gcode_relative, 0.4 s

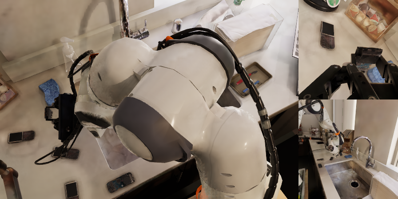R 537 333 89, 57 69 -44, 81 -38 45, 38. Camera -4 206 961, 45 -21 -87, -42 -91 0

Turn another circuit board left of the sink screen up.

G91 G1 X7.6 Y9.4 Z-25.3 A14.0 B12.2 C-4.3 S0.0
